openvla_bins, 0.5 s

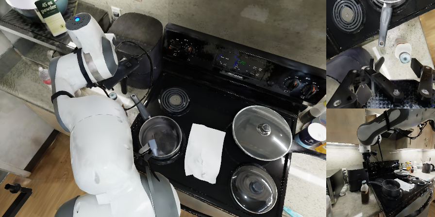R -178 -108 859, 12 35 93, -74 66 -15, 75. Camera 979, 0 -46 -89

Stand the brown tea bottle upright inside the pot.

106 146 143 118 122 135 217
